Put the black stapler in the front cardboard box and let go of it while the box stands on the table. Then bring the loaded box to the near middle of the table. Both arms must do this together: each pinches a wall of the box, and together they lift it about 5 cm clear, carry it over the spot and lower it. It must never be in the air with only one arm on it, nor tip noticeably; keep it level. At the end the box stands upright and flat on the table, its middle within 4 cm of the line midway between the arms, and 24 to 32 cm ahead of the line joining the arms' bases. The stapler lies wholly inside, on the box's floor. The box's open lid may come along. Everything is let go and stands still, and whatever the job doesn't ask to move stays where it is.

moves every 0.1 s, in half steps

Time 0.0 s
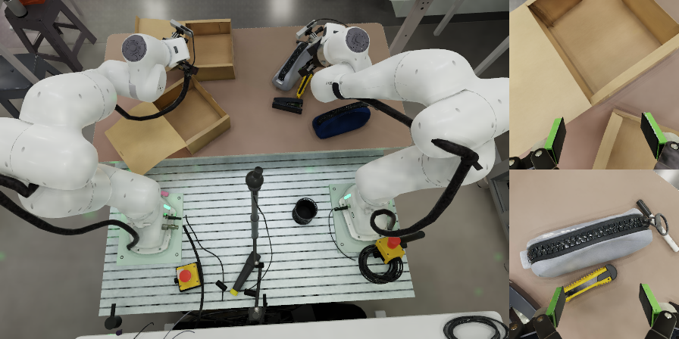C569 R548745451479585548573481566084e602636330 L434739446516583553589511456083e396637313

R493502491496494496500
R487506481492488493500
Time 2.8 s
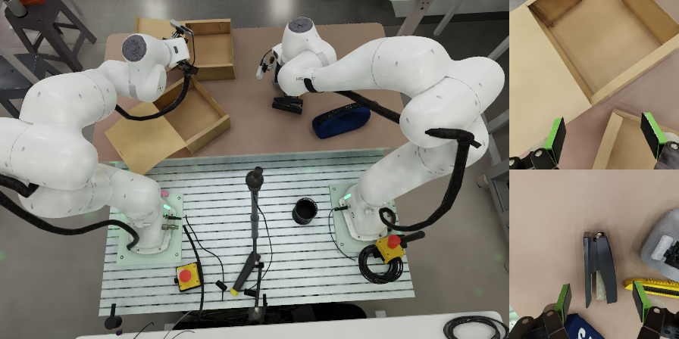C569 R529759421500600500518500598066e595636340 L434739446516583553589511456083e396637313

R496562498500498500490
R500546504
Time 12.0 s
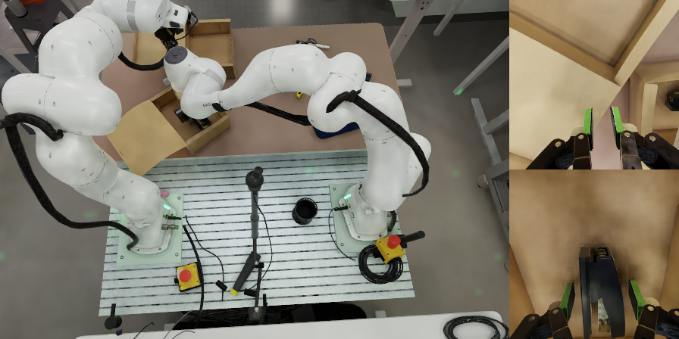C569 R442769406500600500577500564063e549666366 L423739454500600500561500421021e402639340

R500454500
R504430498
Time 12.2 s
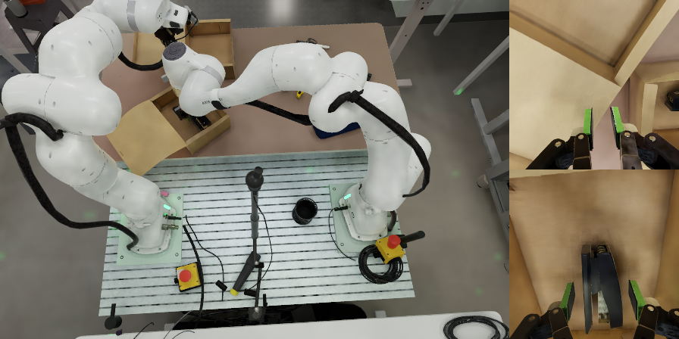C569 R441763406500600501577500564063e550665365 L423739454500600500561500421021e402639340

R506424494
R504432496
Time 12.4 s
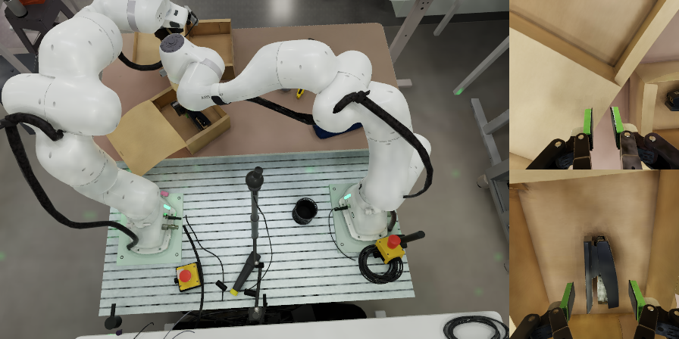C569 R442755406500600501577499564063e551662364 L423739454500600500561500421021e402639340

R520438499498500500471
R538442501498500500471
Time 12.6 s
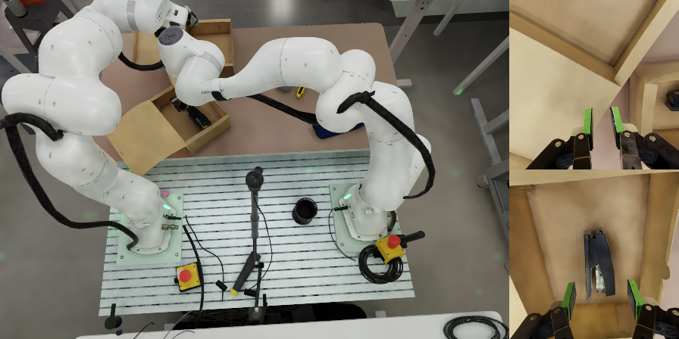C569 R444749406500600500577500564055e554660363 L423739454500600500561500421021e402639340

R548444501500500500474
R558466498500500500484 L495502486
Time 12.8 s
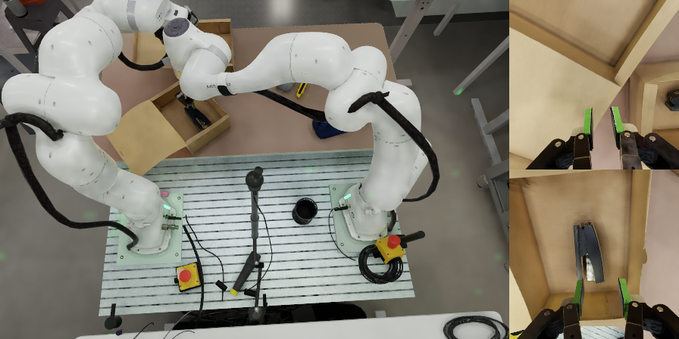C569 R449743407500600501577499564037e558655361 L423739454500600500561500421021e401639340

R566490499498500500494 L490502471
R574504503 L487502463
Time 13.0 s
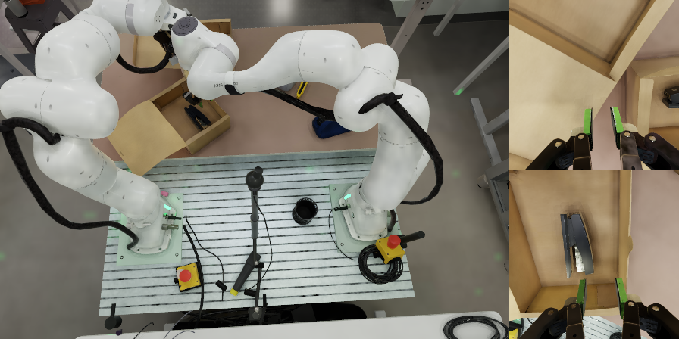C569 R454743407501600500577499564034e561652360 L422740451500600500562500421021e401639338

R562500504 L479504450500498500500
R550500498 L474508440
